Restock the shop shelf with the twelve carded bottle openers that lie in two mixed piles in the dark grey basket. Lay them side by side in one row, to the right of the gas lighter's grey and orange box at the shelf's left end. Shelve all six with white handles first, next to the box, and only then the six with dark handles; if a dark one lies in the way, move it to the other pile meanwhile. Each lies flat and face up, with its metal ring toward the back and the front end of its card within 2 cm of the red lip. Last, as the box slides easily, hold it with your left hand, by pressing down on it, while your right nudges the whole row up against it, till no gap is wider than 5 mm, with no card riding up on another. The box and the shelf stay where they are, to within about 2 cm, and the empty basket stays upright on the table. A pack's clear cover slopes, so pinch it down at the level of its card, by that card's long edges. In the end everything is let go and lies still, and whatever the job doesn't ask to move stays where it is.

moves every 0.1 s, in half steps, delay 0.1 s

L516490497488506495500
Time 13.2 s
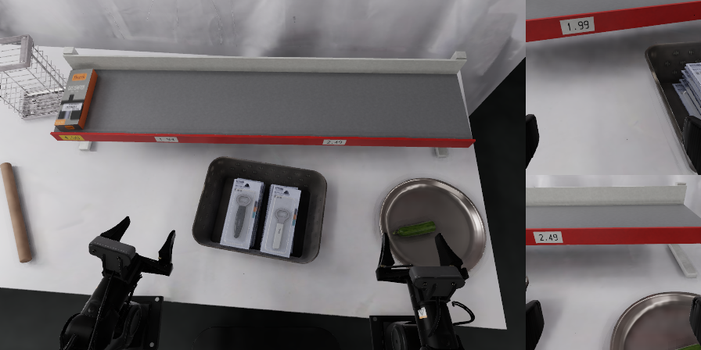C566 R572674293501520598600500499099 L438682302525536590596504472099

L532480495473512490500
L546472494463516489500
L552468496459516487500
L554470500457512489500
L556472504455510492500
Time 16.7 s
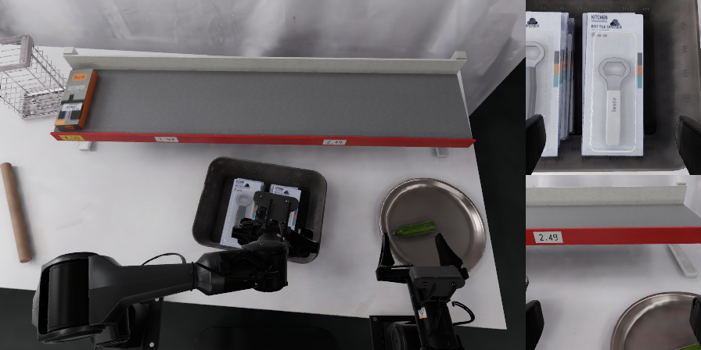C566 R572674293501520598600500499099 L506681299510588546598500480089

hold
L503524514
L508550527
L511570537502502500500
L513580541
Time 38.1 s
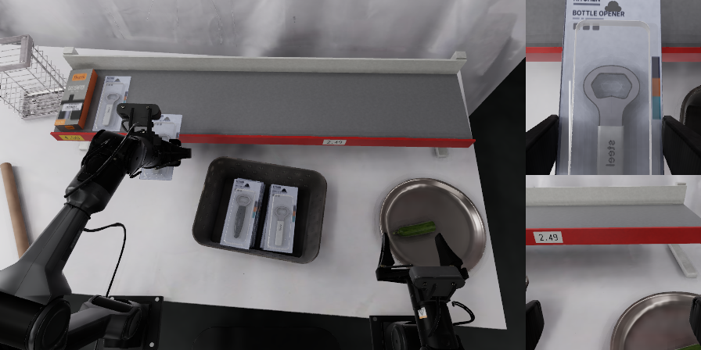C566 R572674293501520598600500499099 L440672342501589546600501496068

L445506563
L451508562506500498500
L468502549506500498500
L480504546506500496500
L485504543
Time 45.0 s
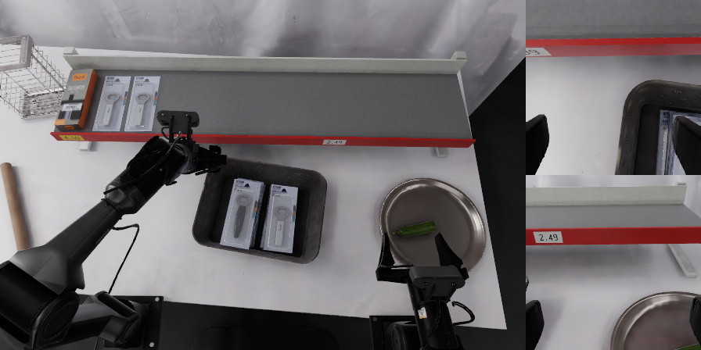C566 R572674293501520598600500499099 L461676339503588546600500493084

L553496456502500500500
L562496447
L545494460
L545496460502500502500
L553498456
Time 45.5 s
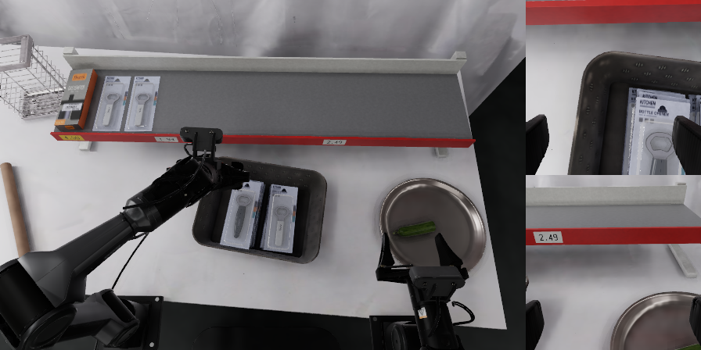C566 R572674293501520598600500499099 L472677330503589546600500493084

L564500451504502500500
L551500464
L549506466
L555510462
L567514455
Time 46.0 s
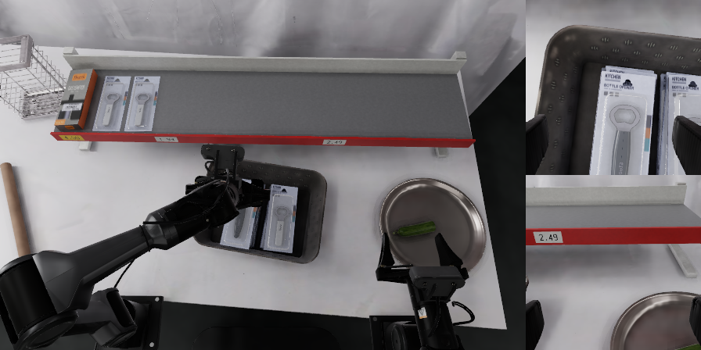C566 R572674293501520598600500499099 L483678321504588547600500491084

L549510466
L549512466504500502500
L553518462
L559522457
L548518468
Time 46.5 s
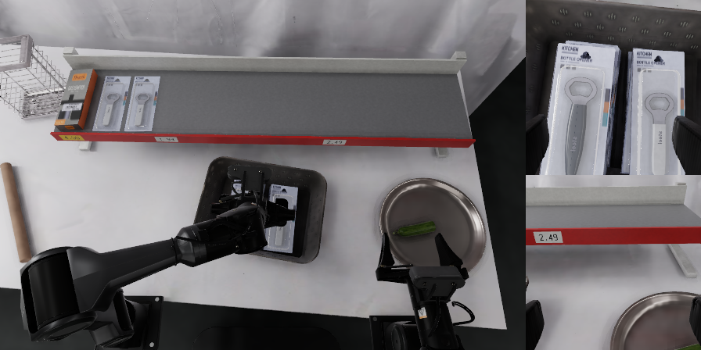C566 R572674293501520598600500499099 L495682312504588547600500490084

L540516475504500500500
L534514479
L532514479
L529512482
L523510486
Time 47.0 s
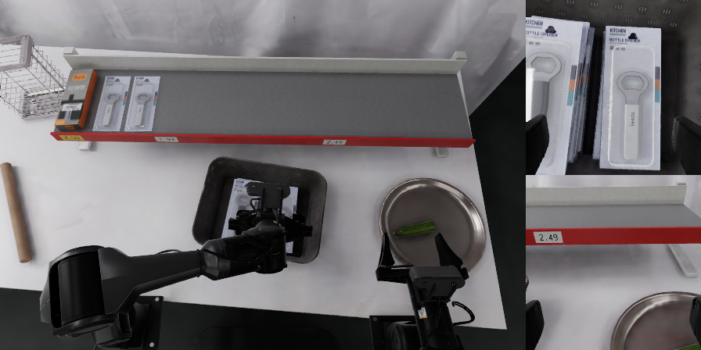C566 R572674293501520598600500499099 L503686306504588547599501490084

L519506488
L517504491
L517504493
L515504493
L515504493
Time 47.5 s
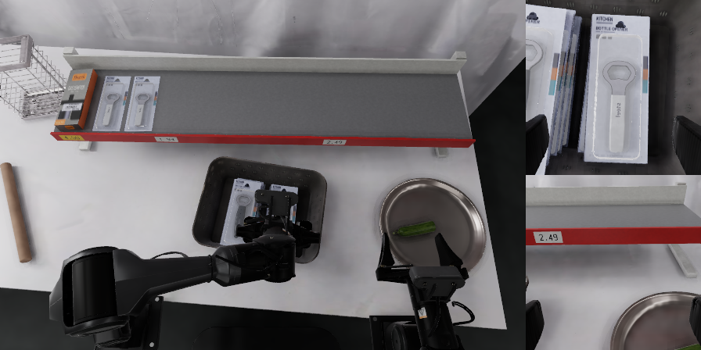C566 R572674293501520598600500499099 L506689303504588547599500490084

L512502495
L508498497
L504496500
L502496502
L502496502
L502496500
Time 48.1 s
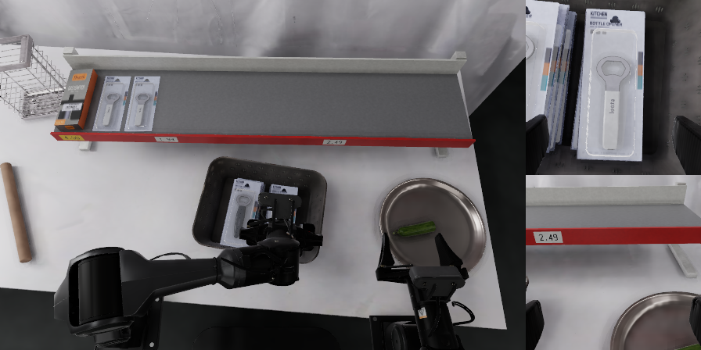C566 R572674293501520598600500499099 L508690302504588547599500490084

L502496500
hold
hold
hold
hold
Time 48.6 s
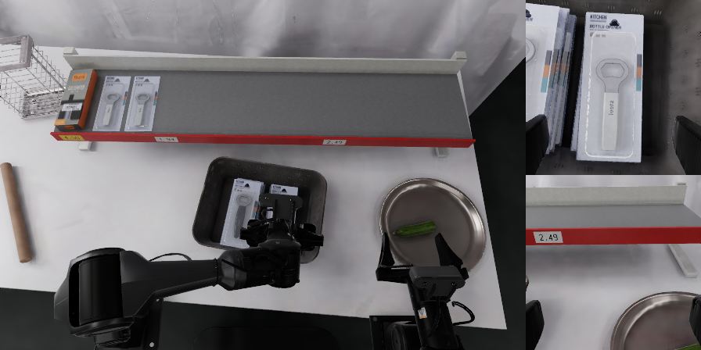C566 R572674293501520598600500499099 L508689302504587548599501490084

L501526516500504500500
L502552530
L503572542
L503560534500504498500
L502562526
L502568520
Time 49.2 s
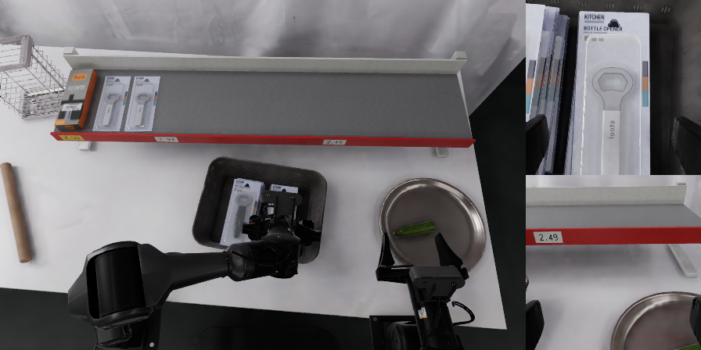C566 R572674293501520598600500499099 L508699308505587549599502488084

L499560514
L499546508
L498524504
L498512504
L496506502
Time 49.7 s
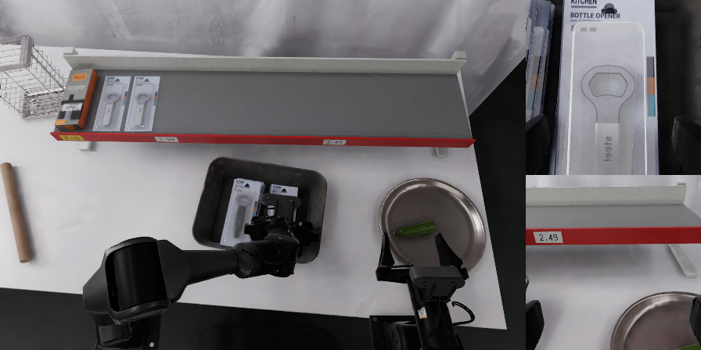C566 R572674293501520598600500499099 L509707309506587549599501487084

L496506502
L496506502
L496506502
L496504502498500500494
L496502500498500500494
L498502500500500500488
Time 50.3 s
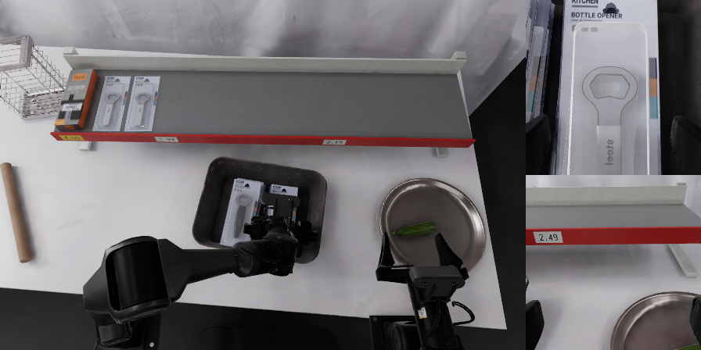C566 R572674293501520598600500499099 L509708310506587549599500487081

L500502498500500500488
L500500500500500500488
L502500500500500500488
L500500500500500500488
L500498500500500500494
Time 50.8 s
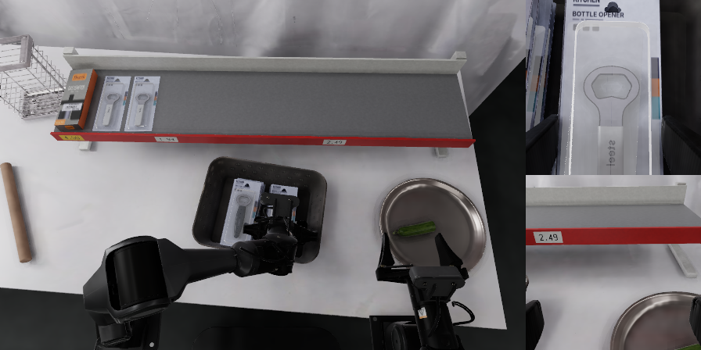C566 R572674293501520598600500499099 L508708310506587549599501487068

L500498500500500500494
L500472500500500500494
L500446500500500500504
L502404500
L504372498504500500500
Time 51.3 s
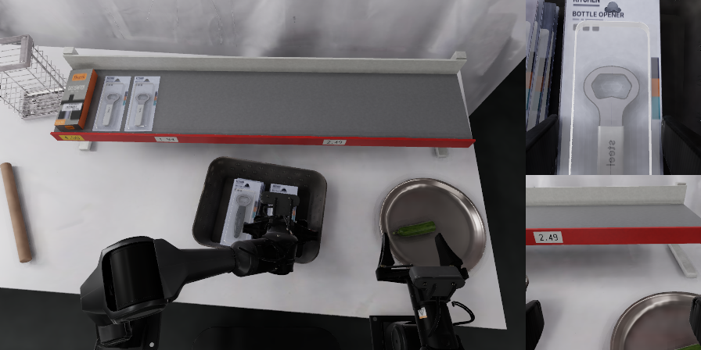C566 R572674293501520598600500499099 L508707310505587548599501487068

L492360505506498500500
L479360510506496500500
L456374522
L436386533500496500500
L425418542
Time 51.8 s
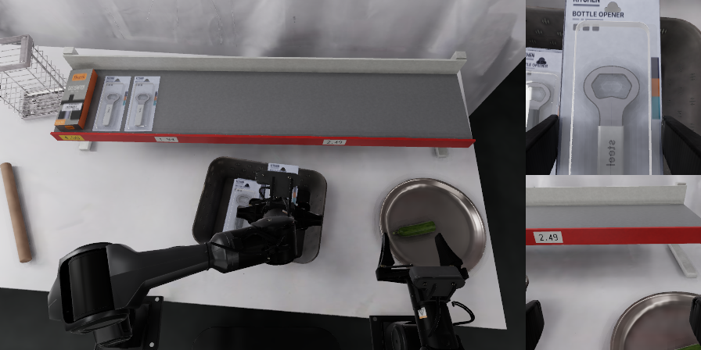C566 R572674293501520598600500499099 L507681312506586551599500488068

L423446544
L427464542498498500500
L425482540
L427490542498498500500
L429496542
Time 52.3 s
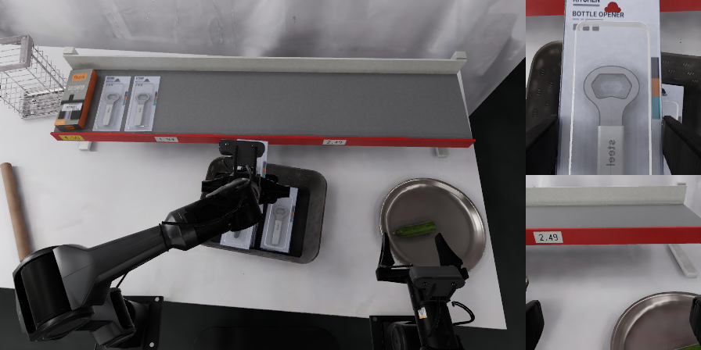C566 R572674293501520598600500499099 L489670322502586550600502493068

L431496544498500496500
L431496544
L431496546498502496500
L433496545
L433496545500502496500
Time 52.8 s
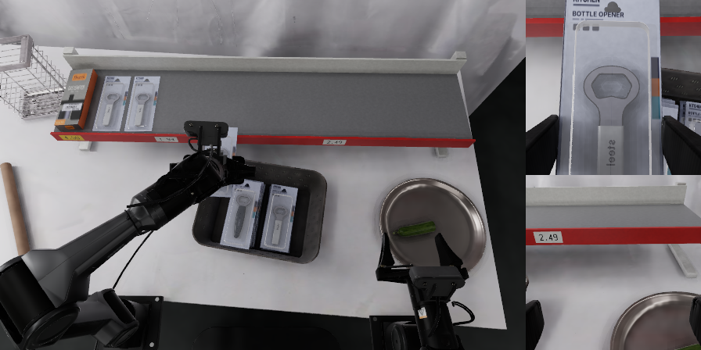C566 R572674293501520598600500499099 L473671332501588548600502495068

L433494543500500496500
L436496547
L436498549
L438500551
L442506555504502498500
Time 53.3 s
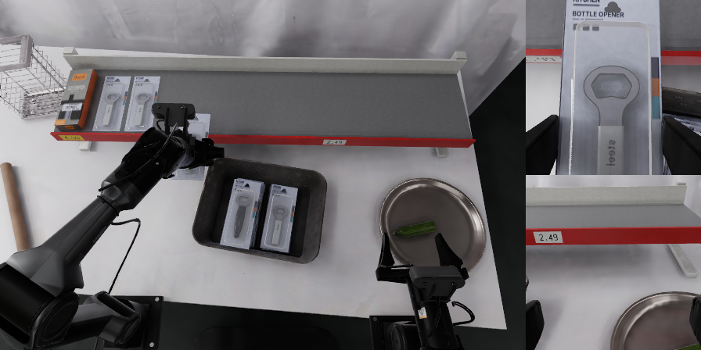C566 R572674293501520598600500499099 L457671342501588547600501497068

L447512560
L453512560504500498500
L470502549
L484502545
L489502543506502496500
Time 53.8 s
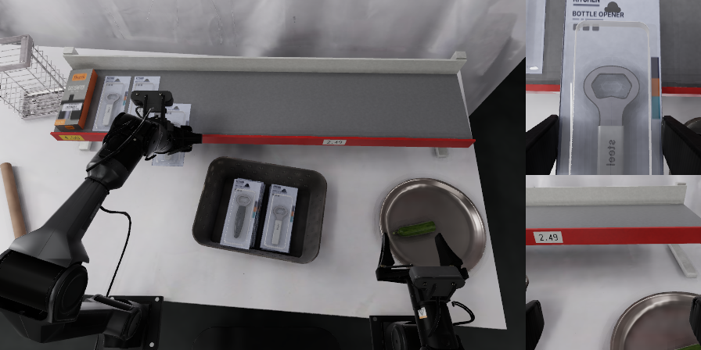C566 R572674293501520598600500499099 L446675351500589546600502497068

L491504543
L493502539
L497498534
L498496528
L500494526
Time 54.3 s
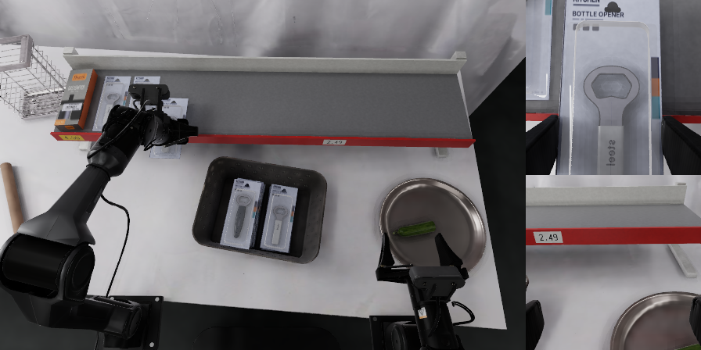C566 R572674293501520598600500499099 L443678357500589546600501497068

L500494526
L498494526
L498494524
L502492520
L503490516
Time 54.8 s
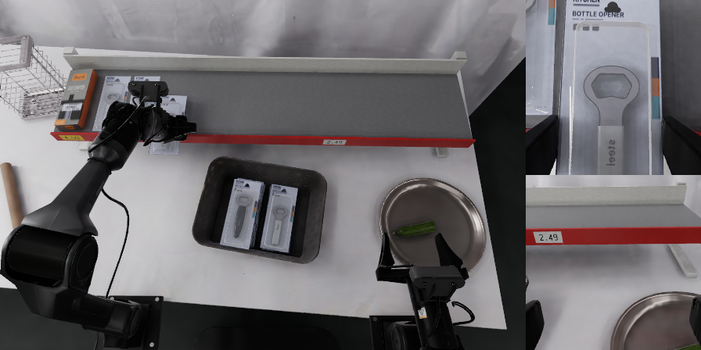C566 R572674293501520598600500499099 L442680360501589546600501497068

L505488512
L505486512
L505486512
L505486512
L505490508
L502494506
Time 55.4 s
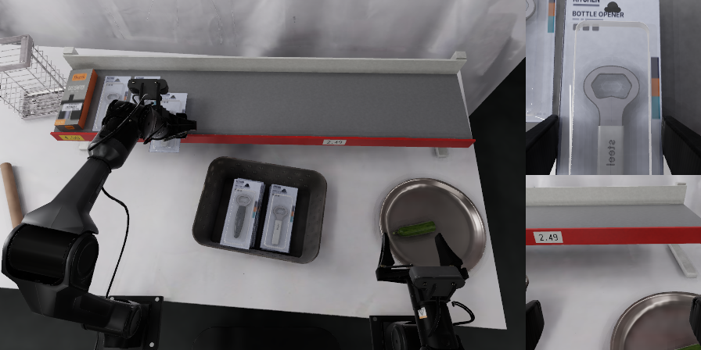C566 R572674293501520598600500499099 L442679362502588547600500497068

hold
hold
hold
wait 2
L496500528500498500500
L495500559
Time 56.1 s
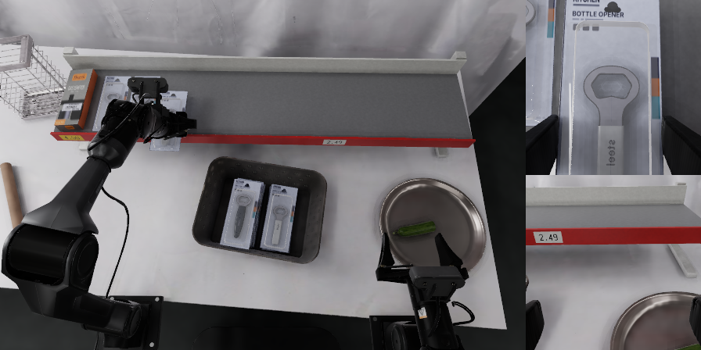C566 R572674293501520598600500499099 L442678363502588548600500497068

L493502561
L492512553
L494518545
L495524535
L496530524
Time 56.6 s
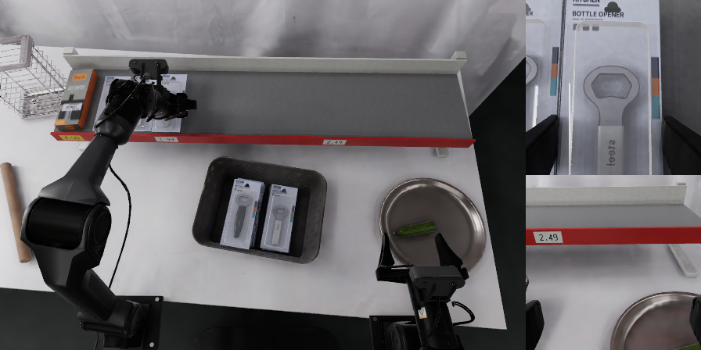C566 R572674293501520598600500499099 L441679376502587549600499497068

L497528514
L499526508
L500516504
L500510502
L500506500
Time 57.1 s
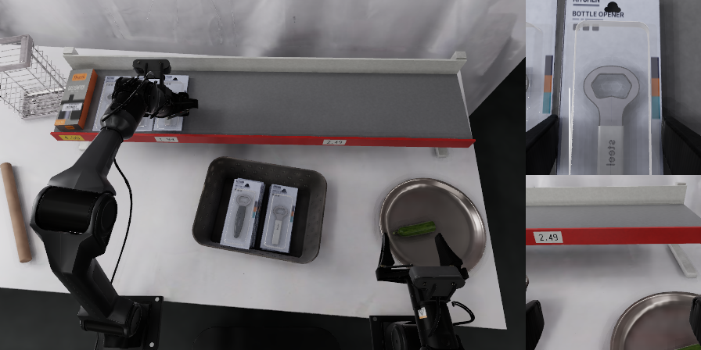C566 R572674293501520598600500499099 L441684379502588548600500497068

L500508498
L500508496498500502514
L500506496498500500508
L500506496
L500506494
